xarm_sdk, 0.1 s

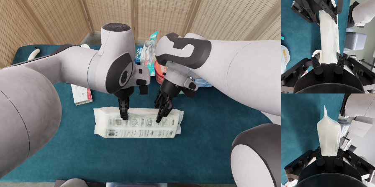R 336 -55 143, -73 33 -60, -68 -19 71, 48. L 336 66 188, -37 -4 -93, -92 -12 38, 59. Camera 157 -3 832, 36 2 -93, 9 -100 1
right.set_servo_cartesian([335.6, -55.5, 143.0, 130.4, 21.4, -97.2])
right.set_gripper_position(482)
left.set_servo_cartesian([336.1, 66.1, 188.0, 158.0, 0.4, -82.5])
left.set_gripper_position(594)

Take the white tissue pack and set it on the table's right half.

right.set_servo_cartesian([337.1, -55.4, 143.0, 130.1, 20.5, -97.9])
right.set_gripper_position(83)
left.set_servo_cartesian([335.8, 66.8, 188.0, 158.2, 0.0, -82.7])
left.set_gripper_position(850)
